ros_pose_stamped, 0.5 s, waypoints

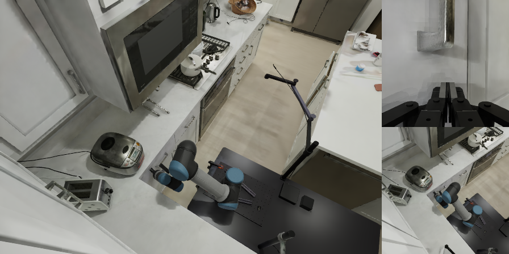R 568 173 -167, 60 -21 -77, -79 1 -62, 1. Camera -21 605 1434, 29 -49 -82, -86 -50 0
pose: {position: {x: 0.5680, y: 0.1731, z: -0.1670}, orientation: {x: -0.635, y: 0.693, z: -0.301, w: 0.159}}
gripper: {position: 0.0013}

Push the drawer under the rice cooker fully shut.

pose: {position: {x: 0.5679, y: 0.1731, z: -0.1644}, orientation: {x: -0.634, y: 0.693, z: -0.304, w: 0.157}}
gripper: {position: 0.0001}
